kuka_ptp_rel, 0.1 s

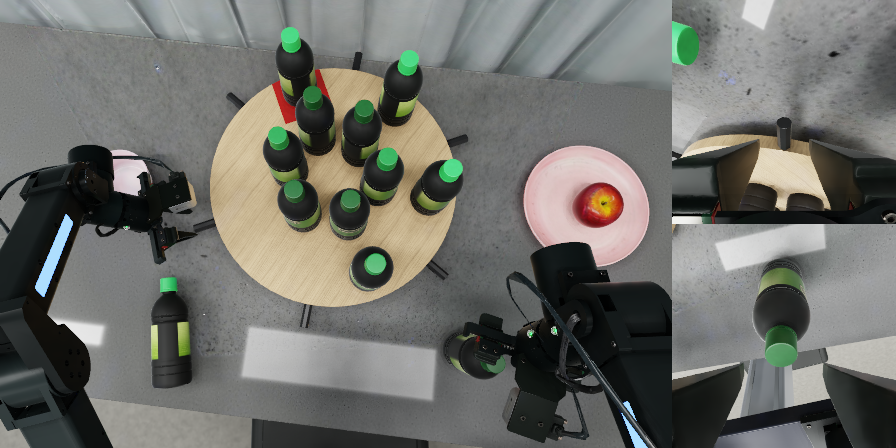R joints 2 98 72 -79 -5 -160, 241 -230 225, -26 8 -96, -32 -95 1, 58. L joints 13 152 115 -61 30 85, 460 277 62, 0 -52 -85, 93 31 -19, 47. Camera 314 1 853, 18 1 -98, 0 -100 -1

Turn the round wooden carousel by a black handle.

R: PTP_REL {A1 0.11, A2 0.11, A3 -2.57, A4 2.74, A5 -0.05, A6 0.12}
R: GRIP(58.1)
L: PTP_REL {A1 -0.56, A2 0.39, A3 -1.23, A4 1.92, A5 0.07, A6 -0.79}
L: GRIP(47.8)
